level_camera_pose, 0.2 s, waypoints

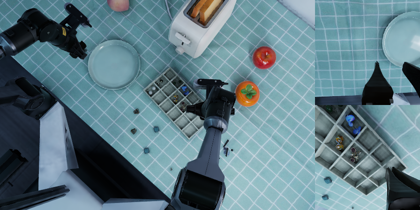R 153 982 154, -1 100 -4, 100 1 -6, 5. L -258 908 364, 16 97 16, 72 0 -69, 48. Camera 1030, -1 98 19, 100 1 0
R538746289499600496600501494005 L435727341516597516572500431048

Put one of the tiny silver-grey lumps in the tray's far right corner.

R539745289499600498600500493000 L435727341516597516572500431050
